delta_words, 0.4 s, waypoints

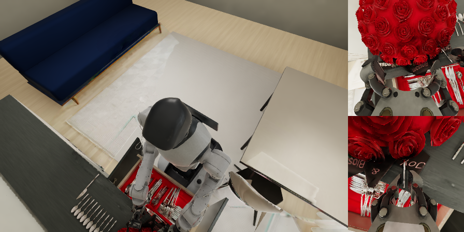R -234 1277 7, -10 84 -54, -98 -1 18, 17. L -53 1160 -120, -59 57 -57, -68 2 73, 121. Camera 1398, 0 85 53, 100 0 0

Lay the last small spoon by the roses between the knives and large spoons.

R right 2 down 19 near 4 tipaway 1 cw 1 open 1
